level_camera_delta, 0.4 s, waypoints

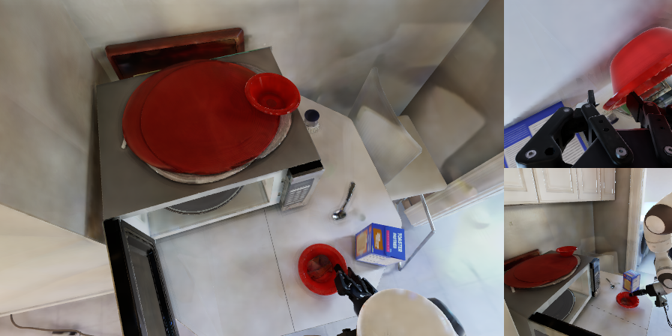R 279 880 99, -23 57 79, -88 -46 8, 44. Camera 923, 0 89 45, 100 0 0

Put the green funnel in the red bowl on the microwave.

R509455475501493498501
